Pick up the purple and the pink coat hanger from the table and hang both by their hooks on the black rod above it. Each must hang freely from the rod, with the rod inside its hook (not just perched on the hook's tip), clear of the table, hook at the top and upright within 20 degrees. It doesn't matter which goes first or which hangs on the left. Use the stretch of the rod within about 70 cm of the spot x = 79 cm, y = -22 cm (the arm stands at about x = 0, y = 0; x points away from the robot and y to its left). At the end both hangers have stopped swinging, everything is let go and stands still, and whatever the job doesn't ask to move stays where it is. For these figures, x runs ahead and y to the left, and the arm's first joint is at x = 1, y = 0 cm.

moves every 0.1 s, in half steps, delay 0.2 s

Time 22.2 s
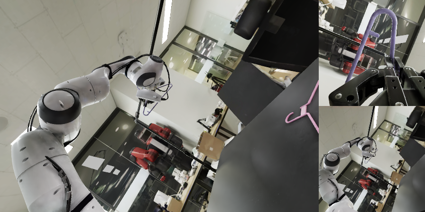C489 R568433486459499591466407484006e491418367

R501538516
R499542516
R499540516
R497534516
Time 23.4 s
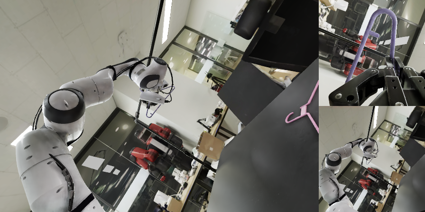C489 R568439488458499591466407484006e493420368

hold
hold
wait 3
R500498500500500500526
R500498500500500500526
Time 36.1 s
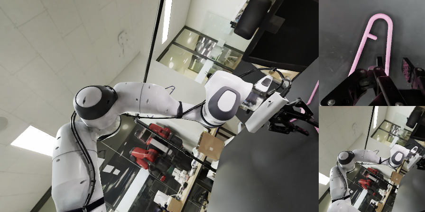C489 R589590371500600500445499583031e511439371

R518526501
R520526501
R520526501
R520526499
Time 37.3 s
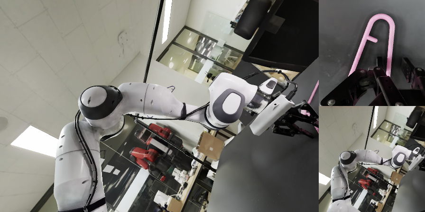C489 R589593371500600500445500583031e513442371

R518530499
R518532499
R500500500
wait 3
R500500500500500500469
R500500500500500500469
R500500500500500500472
R498502500500500502481
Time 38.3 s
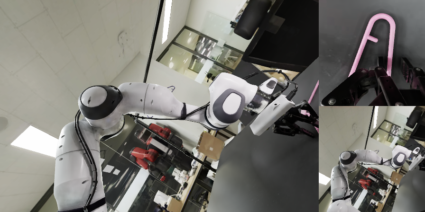C489 R589593371500600500445500584024e513442371

R498502500500500502490
R498502500500500502494
R498502500500500502494
R498502500500500502494
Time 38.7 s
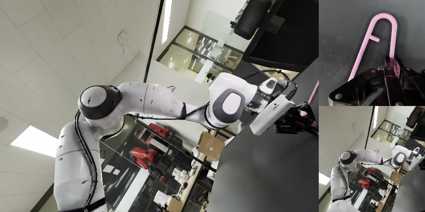C489 R589593371500600500445500584006e513442371

hold
hold
hold
hold
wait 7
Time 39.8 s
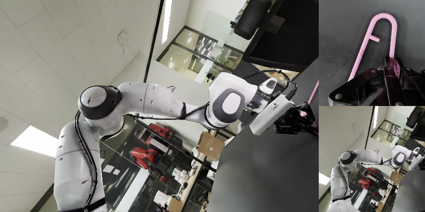C489 R589593371499600500445499583006e513441371

R502476502
R502450502
R499408510504500500494
R499368518508500499494
R489344535518498501494
R478334549526498502494
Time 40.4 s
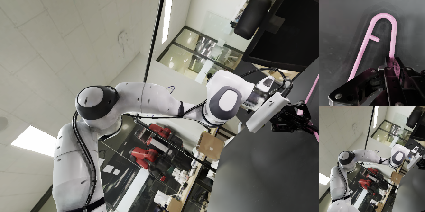C489 R589588372498600501445498583006e510438371

R469338562534498504494
R465344570538496505494
R463352569540496507494
R465356570540494507494
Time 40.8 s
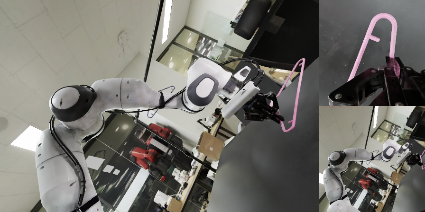C489 R587567380494599513445486582006e501427367

R467358568540496505494
R469360568540496505494
R473360568540496505494
R475360566540496505494
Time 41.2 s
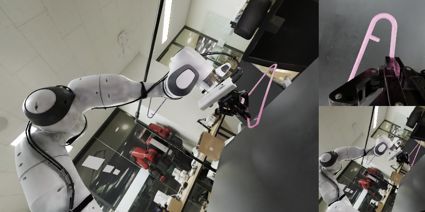C489 R582546393487593533445465576006e492418362

R481360567538498505494
R483360565538498505494
R485362565538498505494
R485364563538498505494
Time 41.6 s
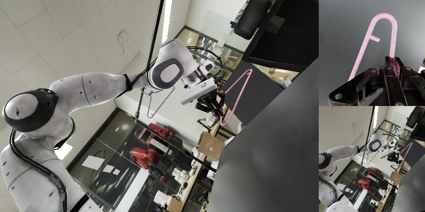C489 R577526405481583552447447566006e484413360

R488366561538498505494
R488368561536500505494
R488370561536500507494
R488370561536500507494
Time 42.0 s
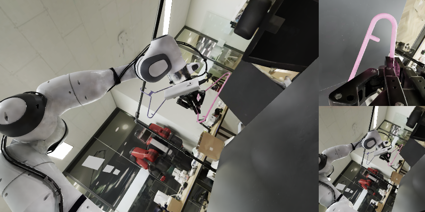C489 R573506417476569568449431551006e479411359

R488370561536500507494
R490372561535502509494
R490372561533502508494
R490374561533502510494
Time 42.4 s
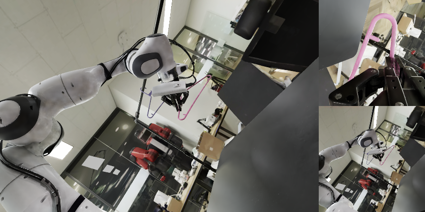C489 R568485429471552580451420534006e476409359

R488374561531502512494
R490374561531504514494
R489374563531504514494
R489376563531504514494
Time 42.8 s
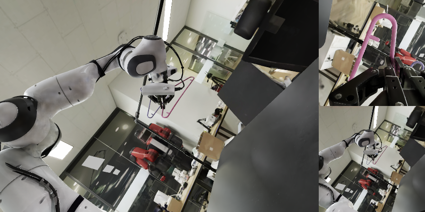C489 R564465441467532589454412515006e474409359

R489378565531502514494
R489380565529502514494
R494400556523502514494
R497420546517504513494
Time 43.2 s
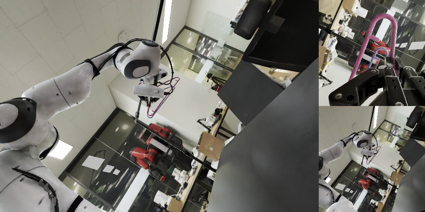C489 R561445451464512593459409495006e473408360

R504454526509504511494
R509480511501506508494
R514498501495506508494
R516504497493506508494
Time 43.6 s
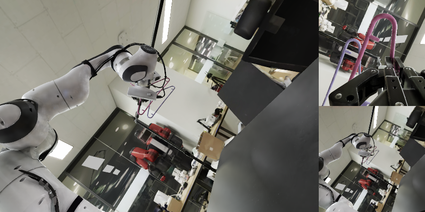C489 R558432459462499593462409483006e472408361

R516506497494506506494
R516506497494506506494
R516506497494506506494
R516506499496506504494
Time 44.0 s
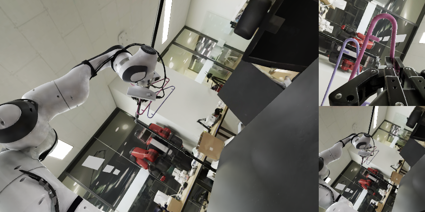C489 R558432459462498593463409483006e472408361

R512504499
R506502502
hold
hold
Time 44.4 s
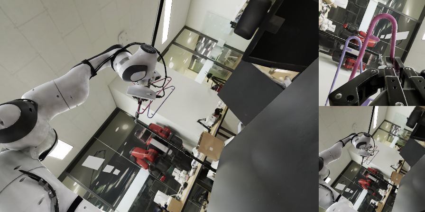C489 R560432458465499594465407485006e472408361

hold
hold
hold
hold
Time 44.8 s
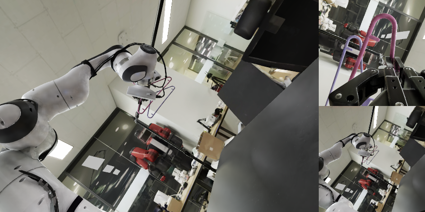C489 R560432459465499594465407486006e472408361

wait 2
R514502503498496498494
R530502506
R545502509498492500494
R557508512498490500494
R563512515498488500494
R563514517498488500494
R561514516498486500494
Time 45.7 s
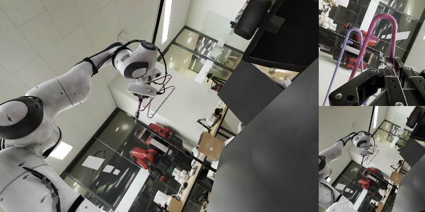C489 R565431459464500593464408486006e476410361

R559512516498484500494
R551520516498484500494
R543528515498484500494
R527530514500486500494
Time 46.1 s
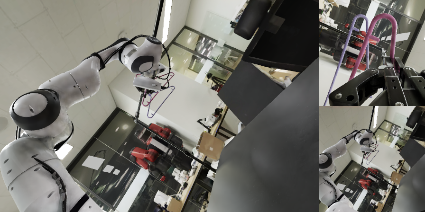C489 R574431461462500593464408486006e486414362

R513536511500488500494
R503538508498490500494
R498538506498492500494
R494530506498492498494
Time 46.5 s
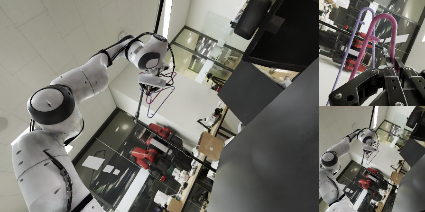C489 R579433462460500592465408485006e493419363

R494530506498492498494
R492534505498492498494
R492536505500492498494
R492540505500492496494
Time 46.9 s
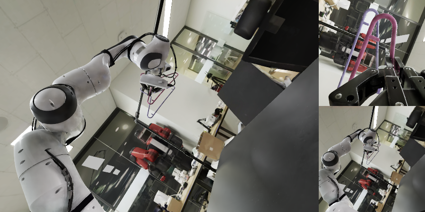C489 R579436462460500592466407485006e494420363

R492538505500492496494
R490532505500492496494
R490526503500494496494
R488522503500494496494
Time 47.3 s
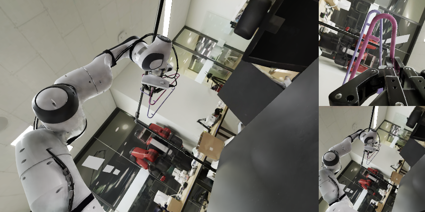C489 R580438462459500591467407485006e495420363

R488522503500494494494
R488522503500494494494
R490520503500494496494
R494516502
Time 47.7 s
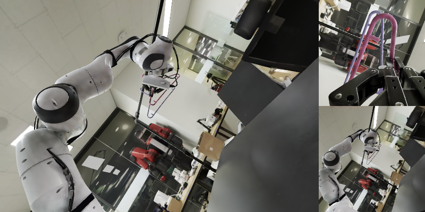C489 R579439462459500591466407485006e495420363

R498510500
hold
hold
hold
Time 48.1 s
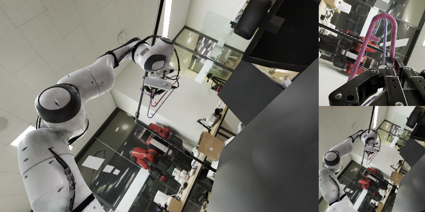C489 R578441463457501590465408484006e496421364

hold
hold
hold
R500502500500500502526
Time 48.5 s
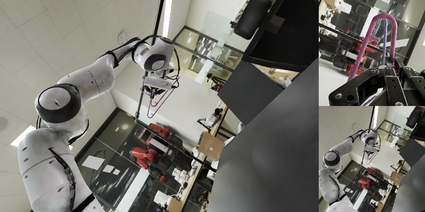C489 R578441463457501590465408484006e496421364

R500502500500500502526
R500502500500500502525
R502498500500500500516
R502494500500502500507
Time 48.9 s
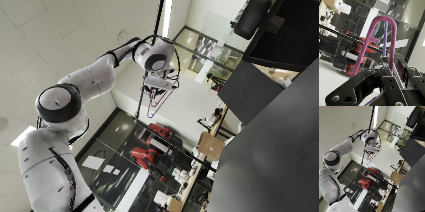C489 R578442463456501590465408484020e496421364

R502492500
R502492500
R502492500
R502492500
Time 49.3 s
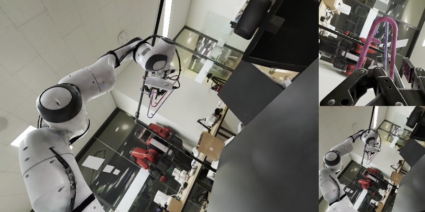C489 R578442463456500590466407484032e496421364

R500492500
R502494500
R502498500
R514500477
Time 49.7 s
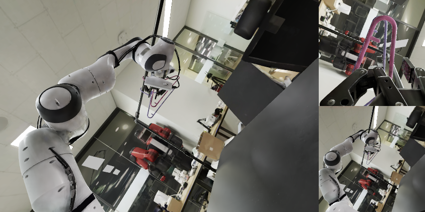C489 R578441463456501590465408484032e496421364

R525500454
R532478420
R530456396
R519440403
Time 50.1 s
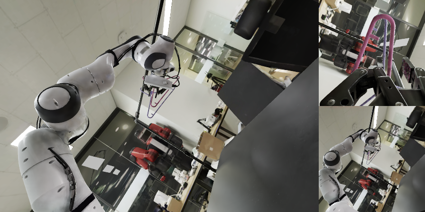C489 R580441460458501591465408484032e496421363

R508436418
R497456454
R491476481498494502500
R492492495500494502500
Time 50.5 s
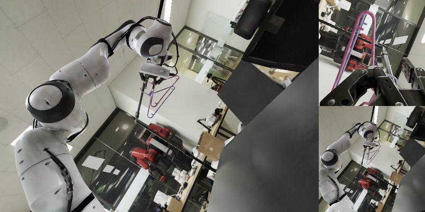C489 R584433446459501591464408484032e496421359

R492500499500494502500
R494504500
R494504500
R496504500
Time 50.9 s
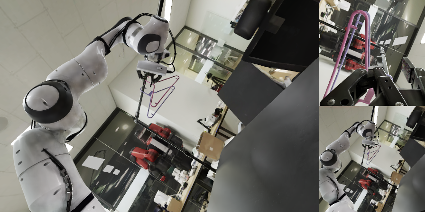C489 R583430444459501591464408484032e496420358

R500504500
R502504500
hold
hold
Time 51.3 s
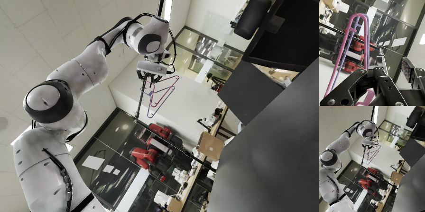C489 R583431444457500590465408484032e496421358

hold
hold
hold
hold
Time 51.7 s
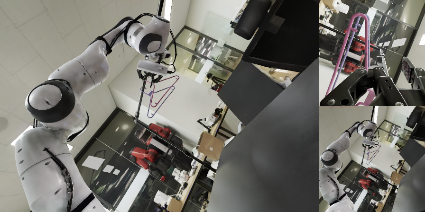C489 R583431444457500590465408484032e497421358

hold
hold
hold
hold
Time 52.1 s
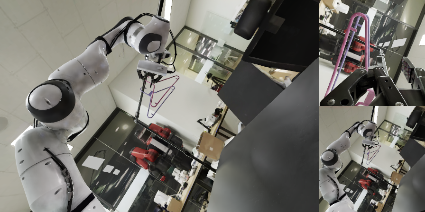C489 R583431444457501590465408484032e497421358

hold
hold
hold
hold
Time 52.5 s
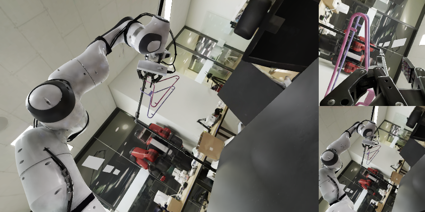C489 R583431444457501590465408484032e497421358

hold
hold
hold
hold
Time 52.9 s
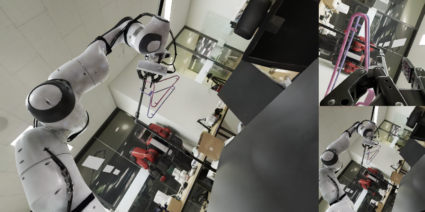C489 R583431444457501590465408484032e497421358

done
